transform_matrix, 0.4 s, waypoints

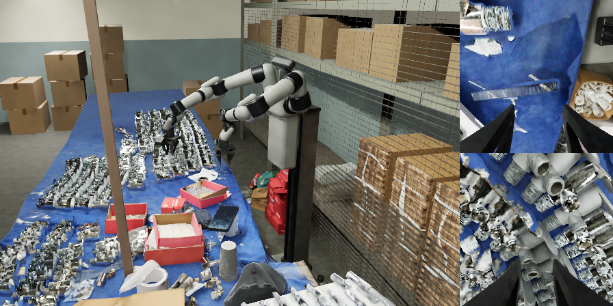R 585 -178 93, 1 2 -100, 72 -69 -1, 29. L 338 -43 50, -1 -2 -100, -100 7 1, 44. Base. Camera 1029 1753 808, -35 -87 -34, -93 37 0
right matrix: 0.693 0.721 0.006 0.585 0.721 -0.693 0.016 -0.178 0.016 -0.007 -1.000 0.093; gripper: 0.029
left matrix: -0.072 -0.997 -0.007 0.338 -0.997 0.072 -0.015 -0.043 0.016 0.006 -1.000 0.050; gripper: 0.044
base: 0.000 0.000 0.000

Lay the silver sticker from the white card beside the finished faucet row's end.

right matrix: 0.693 0.721 0.006 0.585 0.721 -0.693 0.016 -0.179 0.016 -0.007 -1.000 0.093
base: 0.016 -0.011 0.035
